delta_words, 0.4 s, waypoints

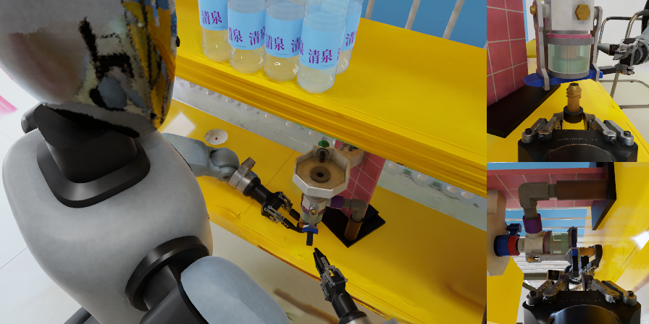R 188 855 511, -32 -1 95, -2 100 0, 19. L 164 912 634, 76 27 -59, -62 0 -79, 30. Camera 924, 0 71 70, 100 0 0

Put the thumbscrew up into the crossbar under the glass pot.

R right 0 tipaway 0 open 1 L right 16 down 1 near 2 tipaway 0 close 11
